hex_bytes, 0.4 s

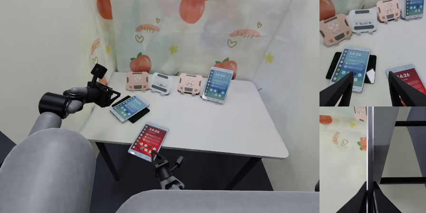R -30 671 366, -44 0 90, 0 100 0, 7. L -189 418 501, 52 49 70, 80 0 -60, 47. Base. Camera 675, 0 71 71, 100 0 0

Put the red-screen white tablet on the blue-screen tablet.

7F47207F47C27F4815FFF8008008008008008007BB800800800
